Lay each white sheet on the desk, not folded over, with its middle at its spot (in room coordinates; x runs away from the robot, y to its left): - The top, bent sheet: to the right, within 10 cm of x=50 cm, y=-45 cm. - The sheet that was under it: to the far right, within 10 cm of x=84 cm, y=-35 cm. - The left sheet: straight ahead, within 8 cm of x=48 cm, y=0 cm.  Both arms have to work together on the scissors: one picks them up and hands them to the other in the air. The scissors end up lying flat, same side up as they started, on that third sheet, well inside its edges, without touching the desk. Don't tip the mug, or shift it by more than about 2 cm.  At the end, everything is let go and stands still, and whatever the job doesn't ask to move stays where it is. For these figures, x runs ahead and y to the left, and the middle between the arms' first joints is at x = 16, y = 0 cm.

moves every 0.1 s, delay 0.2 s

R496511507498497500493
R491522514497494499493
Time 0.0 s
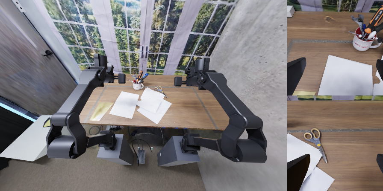C547 R571594366502565576600501496086 L446589369503561579600500496087

R486538524495491498486
R482546531494489498490
R479555536493487498480
R478557538493487498491
R478558538493487498481
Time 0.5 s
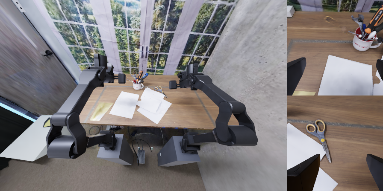C547 R565610376495571570600499509059 L446589369503561579600500496087

R478556538493488498500
R478553537493488498493
R479551536494489498506
R483540528495491499500
R487531521496493499500
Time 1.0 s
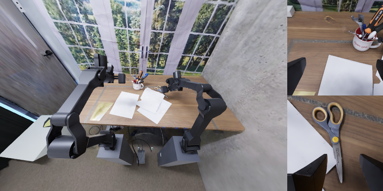C547 R554639394483580557595499530041 L446589369503561579600500496087

R493514511498496500500
R498504504
hold
hold
hold
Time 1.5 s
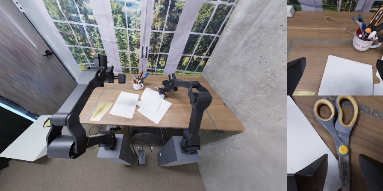C547 R550650401479583552592500538039 L446589369503561579600500496087

hold
R502507498
R503514496501498500500
R503516496
R502514497500498499500
R500510499
R499509499
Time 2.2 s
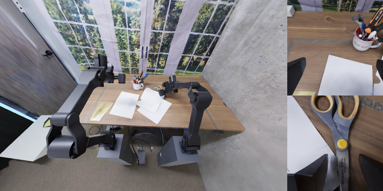C547 R552654400478583552592499540039 L446589369503561579600500496087

R500505499499500500461
R500502499499500500461
R501500500500500500475
R500501500500500500487
R501501500500500500487
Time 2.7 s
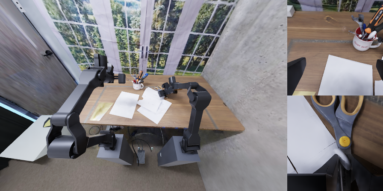C547 R551657400478583551591499540014 L446589369503561579600500496087

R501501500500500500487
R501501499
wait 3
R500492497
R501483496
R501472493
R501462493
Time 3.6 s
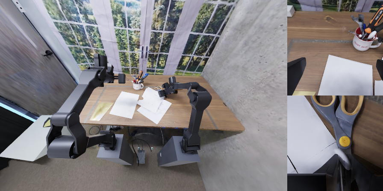C547 R551656399478583551591500540014 L446589369503561579600500496087

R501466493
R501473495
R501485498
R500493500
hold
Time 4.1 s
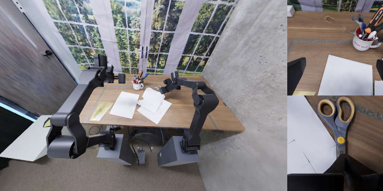C547 R552642396478583551592499540000 L446589369503561579600500496087

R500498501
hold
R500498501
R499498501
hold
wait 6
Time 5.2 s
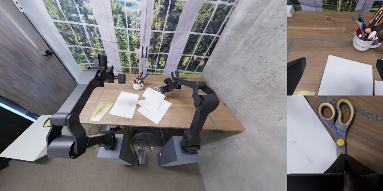C547 R552641396478583552592499540000 L446589369503561579600500496087

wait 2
R499510503500500500525
R498520506500500500525
R497530508499501500527
R497532507499501500506
R498528505
R499523502
R499516500
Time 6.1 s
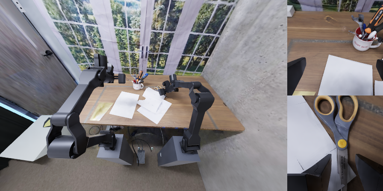C547 R551650399478583552592500540030 L446589369503561579600500496087

R500512500
R501506500500500500469
R500503500500500500469
R499503499500500500483
R500503498499500500487
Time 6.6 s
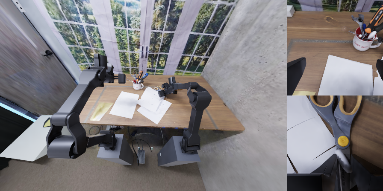C547 R551657400478582552592499540017 L446589369503561579600500496087

R500503498499500500487
R500502499499500500487
hold
hold
hold
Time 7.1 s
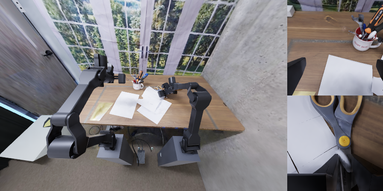C547 R551657400478582552592499540014 L446589369503561579600500496087

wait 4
R500497499
R501493500
R502485499
R502479498
R503473499502501500490
R503470498
R502479499
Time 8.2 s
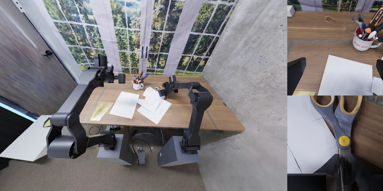C547 R551654398478584550592500539014 L446589369503561579600500496087

R500500500500500500490
R500500500
R501497499
R500492501
R499494502
